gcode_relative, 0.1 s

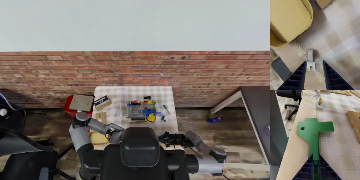R 176 -198 36, 6 87 -49, 98 5 20, 10. L 194 169 60, 13 24 -96, 85 -52 -1, 35. Camera 25 -4 1296, 45 0 -89, -1 -100 0

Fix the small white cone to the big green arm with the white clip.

T1 G91 G1 X0.0 Y0.0 Z0.0 A0.0 B0.0 C0.0 S0.0
T2 G91 G1 X-1.0 Y1.9 Z-5.3 A-0.1 B-0.1 C0.1 S34.9
